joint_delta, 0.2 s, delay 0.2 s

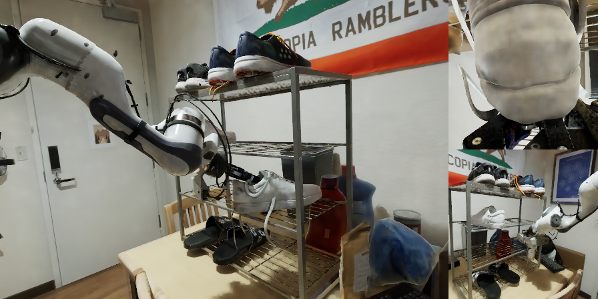R joints -18 4 4 -120 -127 168 132, 676 -145 334, 81 -37 -45, 42 91 2, 10. Camera 84 -655 524, 68 73 -12, 73 -68 -7

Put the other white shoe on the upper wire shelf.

R504365506374584478446490
